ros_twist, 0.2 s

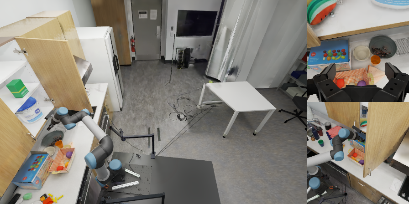R 551 -239 764, 68 -12 -73, -19 -98 -1, 85. Camera -315 737 1821, -7 -76 -65, -100 9 0

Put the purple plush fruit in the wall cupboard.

twist: {linear: {x: -0.016, y: 0.014, z: -0.306}, angular: {x: 0.10, y: 0.64, z: -0.71}}
gripper: {position: 0.085}
